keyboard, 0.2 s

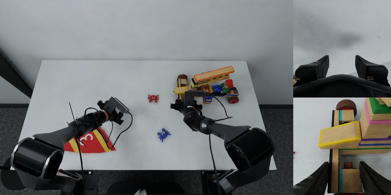R 192 832 374, 1 70 71, 100 2 -3, 47. L -129 830 330, 34 75 56, -75 -14 65, 52. Camera 884, 1 91 42, 100 -1 0

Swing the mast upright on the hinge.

R> a8 w15 e3 x15 L> x1
